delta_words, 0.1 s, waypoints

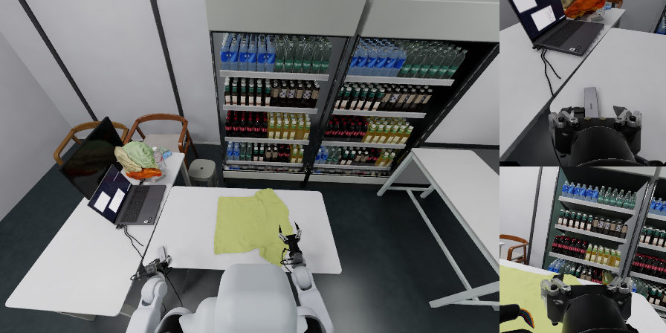R 249 1094 574, -10 9 99, 97 -23 12, 87. L -470 1208 409, -29 70 66, 91 -1 41, 87. Camera 1272, 2 73 68, 100 -3 0

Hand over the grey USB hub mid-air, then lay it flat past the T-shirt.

L left 9 down 19 away 17 tipaway 0 close 28
